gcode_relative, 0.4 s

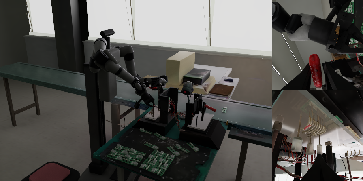R 405 -131 167, 47 34 -81, -57 82 2, 0. L 382 -77 284, -6 -99 -10, 23 8 -97, 20. Camera 816 -1661 864, -31 89 -34, 94 33 0

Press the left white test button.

T1 G91 G1 X-11.6 Y-14.9 Z27.7 A0.0 B-0.2 C-0.1 S0.0
T2 G91 G1 X-0.1 Y-0.2 Z0.7 A0.2 B0.5 C0.2 S19.6
